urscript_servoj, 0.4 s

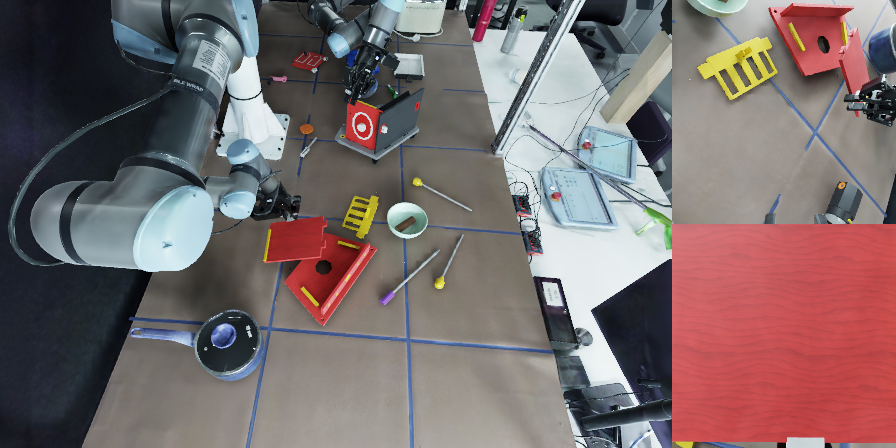R joints 2 -127 127 -42 74 177, 222 -466 96, 31 7 -95, -95 0 -31, 25. L joints -37 -148 -84 -111 -145 -37, 386 -121 289, -35 -51 -78, -64 -49 60, 28. Camera 404 -1125 1024, -3 57 -82, 100 7 1
servoj([0.0431, -2.2080, 2.2193, -0.7358, 1.2835, 3.0935]) # right
rq_move(183) # right
servoj([-0.6526, -2.5810, -1.4648, -1.9438, -2.5350, -0.6398]) # left
rq_move(173) # left

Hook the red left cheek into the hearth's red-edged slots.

servoj([-0.0406, -2.1908, 2.2151, -0.7381, 1.1054, 2.7252]) # right
rq_move(254) # right
servoj([-0.6196, -2.6412, -1.3683, -1.9619, -2.5731, -0.7873]) # left
rq_move(174) # left
